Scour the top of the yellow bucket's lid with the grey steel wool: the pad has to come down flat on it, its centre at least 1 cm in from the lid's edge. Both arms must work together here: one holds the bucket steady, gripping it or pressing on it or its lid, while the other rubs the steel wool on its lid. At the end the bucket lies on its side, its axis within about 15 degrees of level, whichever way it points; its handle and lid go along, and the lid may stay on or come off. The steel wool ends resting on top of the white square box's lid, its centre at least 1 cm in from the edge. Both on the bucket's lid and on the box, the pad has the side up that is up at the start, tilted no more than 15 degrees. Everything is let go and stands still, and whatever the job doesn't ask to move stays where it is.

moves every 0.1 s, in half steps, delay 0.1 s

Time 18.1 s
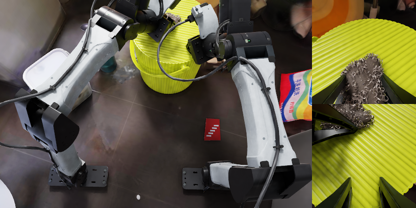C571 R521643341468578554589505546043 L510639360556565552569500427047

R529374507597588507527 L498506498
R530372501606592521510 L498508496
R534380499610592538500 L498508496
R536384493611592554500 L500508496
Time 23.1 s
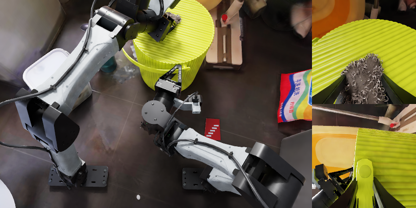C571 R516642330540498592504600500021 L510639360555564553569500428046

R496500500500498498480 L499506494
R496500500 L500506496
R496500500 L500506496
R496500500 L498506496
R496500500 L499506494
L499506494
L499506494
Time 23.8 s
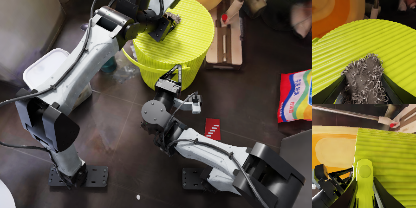C571 R515642330540498592504600500021 L510639360555564553569500428046

L500506496
L499506494
L499506494
L499506494
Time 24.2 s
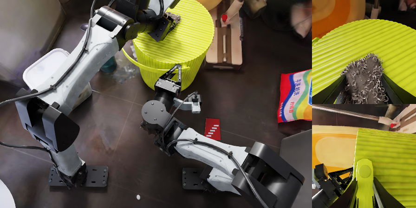C571 R515642330540498592505600500021 L510639360555564553570500428046

L499506494
L499506494
L499506494
L499506494
L495486488494502503500
L488464483490500505500
L460434479494494503500
L434404476502488498500
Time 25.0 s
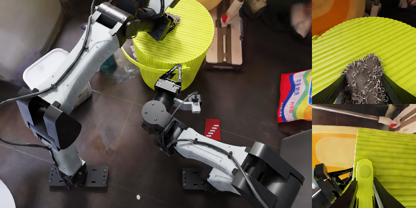C571 R515642330540498592505600500021 L509638360553568550570499428047

L389398472511476491500
L354392467521468488500
L334402460527460488500
L338406464531458487500
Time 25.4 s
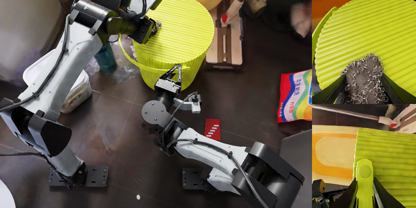C571 R515642330540498592505600500021 L492638354543576549578496438047

L349418471537458487500
L354432479539456487500
L358438484543454488500
L365428496553452487500
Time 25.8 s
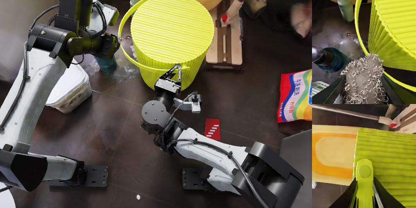C571 R515642330540498592505600500021 L465644344526581552591496459047

L368430506559452491500
L369434514562450493500
L367442520564448496500
L366446526564448500500
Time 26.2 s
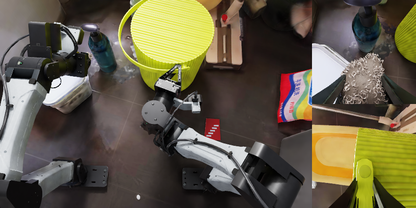C571 R515642330540498592505600500021 L442655336509582556599498487047

L374450531563452504500
L381446539563454506500
L410438548563466508500
L431432554563476510500
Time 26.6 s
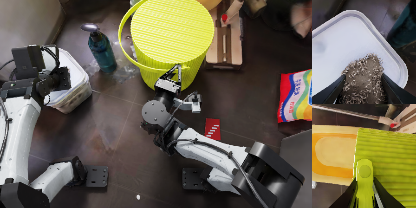C571 R515642330540498592505600500021 L421668331490581557598500517047

L453434554557486511500
L462450548549490510500
L473466537537494509500
L480484526529496507500
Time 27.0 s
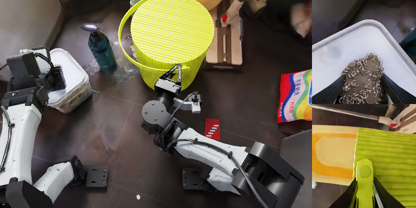C571 R515642330540498592505600500021 L417669334485574566597499522047

L486484519523496506500
L487480515518498504500
L489478511514498505500
L491478511514498503500
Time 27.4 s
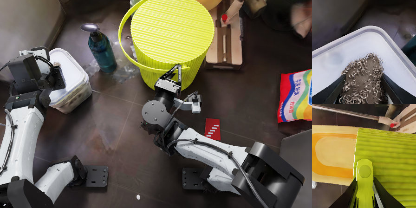C571 R515642330540498592505600500021 L416669336484570570597499523047

L491478511514498503500
L491480509512498503500
L491478509512498503500
L491478509512498503500
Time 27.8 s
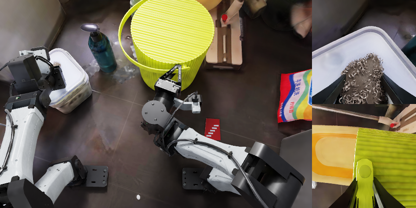C571 R515642330540498592505600500021 L416669336484569570597499523047

L491478509512498503500
L491478509512498503500
L491478509512498503500
L491478509512498503500
L491478509512498503500
L491478509512498503500
L491476509512498503500
L491474507512498503500
L491470509512498503500
L491468509512498503500
L491468509512498503500
L491468509512498503500
L491468509512498503500
L491468509512498503500
L491468509512498503500
L491468509512498503500
L491468509512498503500
L491468509512498503500
L491468509512498503500
L491468509512498503500
L491468509512498503500
L491468509512498503500
L491468509512498503500
L492472505510498503500
L494474503506498501500
L496474502
L496474502504500502500
L496474502506500501500
L496474504506500501500
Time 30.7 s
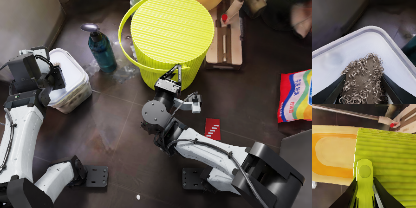C571 R515642330540498592505600500021 L416669336484571569597499524047

L496474504508500501500
L496474504508500503500
L496474504508500503500
L496474504508500503500
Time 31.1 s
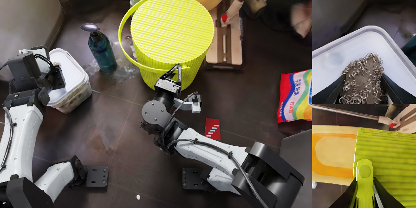C571 R515642330540498592505600500021 L416669336484571568597499524047

L496476504508500501500
L497476506508500501500
L497478508510500501500
L499482512510502501500
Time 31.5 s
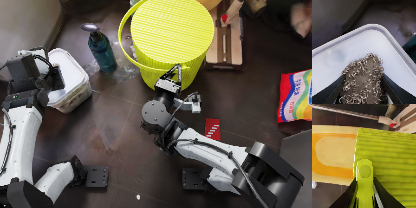C571 R515642330540498592505600500021 L415669334484572567597499524047

L501482514510502503500
L501482514510502503500
L501482514510502501500
L501482514508502501500
L501484514508502501500
L499484512508502503500
L499484512508500501500
L499486510508500501500
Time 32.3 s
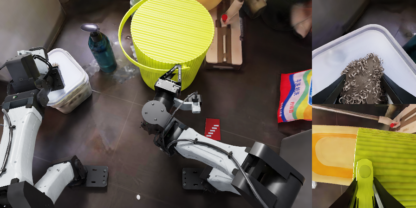C571 R515642330540498592505600500021 L415668335483571568597499524047

L501488508506500501500
L501490506
L500494504
L500496502
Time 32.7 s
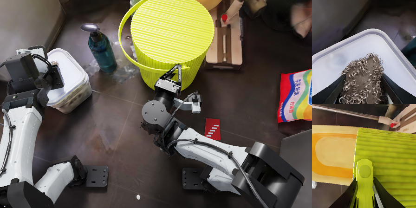C571 R515642330540498592505600500021 L415667336483570570597499524047

hold
hold
hold
R499496512482498483490 L500498500500500500540
R500494522465494467490 L500498500500500500540
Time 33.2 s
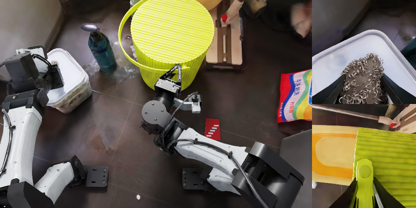C571 R515642330539498592505600500021 L415667336483569570597499524062

R514472503454492462490 L500498500500500500523
R534464471450492460490
R558468431454492462490 L501482494496500498500
R574470407459494465490 L503464488492500497500
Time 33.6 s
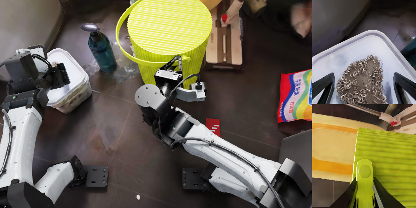C571 R515634332533509594513598486021 L415666336483569570597499524085

R585474394463494467490 L501440488492500499500
R589474396465494467490 L499432484492498499500
R586472404465486467490 L480442478492492497500
R580470411465476467490 L461454471490486497500
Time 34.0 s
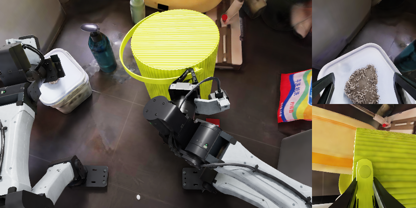C571 R522627317521526594522593470021 L415652337482567572597499524085

R557464441467462469490 L449468468492480497500
R536456471471452470490 L445478471492480497500
R508458517475450470490 L466498479492488497500
R488454551481450472490 L483510485492492497500
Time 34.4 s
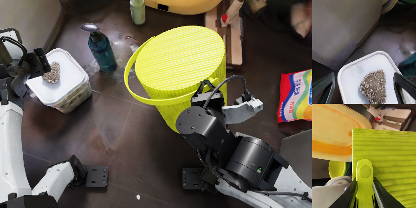C571 R530623310503542591534585460021 L406644334475566571594500534085

R466462571483452471490 L495518490490498497500
R451468579483450471490 L497518492490498497500
R442474571485448471490 L497518492492498497500
R443480561488450473490 L495516494492498497500
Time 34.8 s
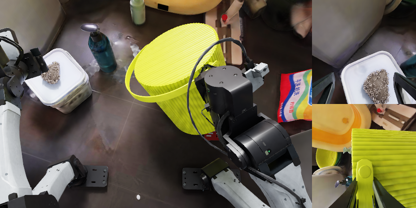C571 R526620319493553584549575456021 L406645334475567570594499534085

R440486547490450477490 L495514494494498497500
R439494538490452477490 L496510496
R438498524492454481490 L498504498
R439500517492458483490
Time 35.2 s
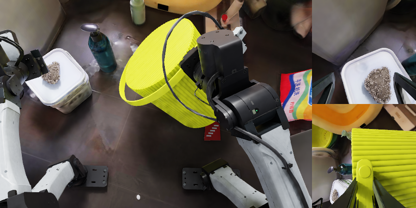C571 R515620326480562576568564465021 L406647333475569568594499535085

R451502514497468486490
R459502512499478490490
R473500508500488496490
R485500507
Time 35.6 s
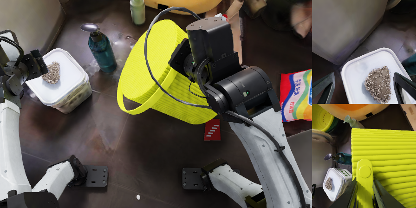C571 R508621327472566570578557476021 L406647333475569568594499535085

R491498509
R493498511
R493498511
R495498510
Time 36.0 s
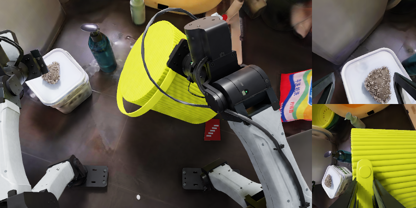C571 R507621326471567569580557478021 L406647333475569568594499535085

R495498510
R497498508
R497498508
R497498508
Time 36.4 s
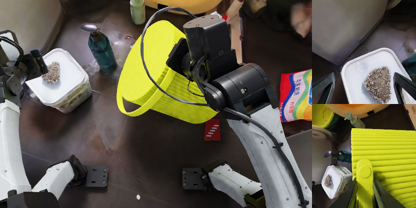C571 R507621327472567568580556478021 L406647333475569568594499535085

R497498506
R496498504
R496498502
R496498500
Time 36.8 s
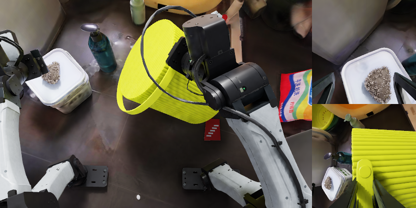C571 R507621328473567569579556477021 L406647333475569568594499535085

R496498500
R496498500
R496498500
R496498500
R496498500
R496498500
R496498500
R484504495502480498505
R471508489503462494500
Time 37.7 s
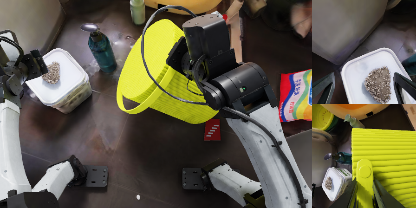C571 R507621328473567569579557476021 L406647333475569568594499535085

R462514481503448490500
R466516477505444484500
R471516472506444479500
R475516470506444477500
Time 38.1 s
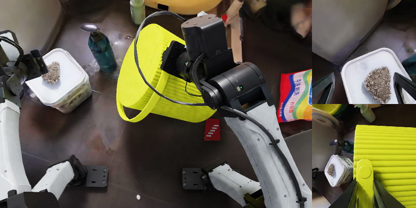C571 R500623324458567562582557494021 L406647333475569568594499535085

R477518466508444475500
R478518460508444475500
R480520452508444475500
R479520446508442475500
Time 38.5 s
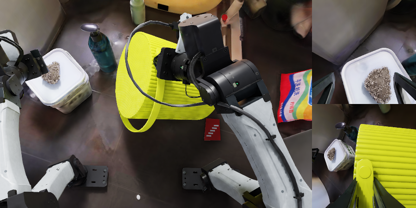C571 R494624319447568551584553516021 L406647333475569568594499535085

R480522437510442475500
R480524433510442475500
R482524429512442475500
R484524427512442475500
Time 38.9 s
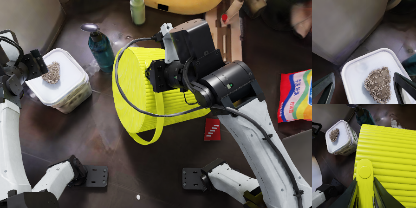C571 R488628309441571537579544542021 L406647333475569568594499535085

R487526425512444475500
R489526423514444475500
R489526421516446476500
R493526418516448476500
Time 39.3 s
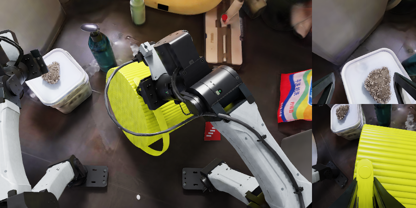C571 R484633299440576525571536561021 L406647333475569568594499535085

R493524422518452476500
R495522426520456476500
R488520435520462476500
R483520443520464478500
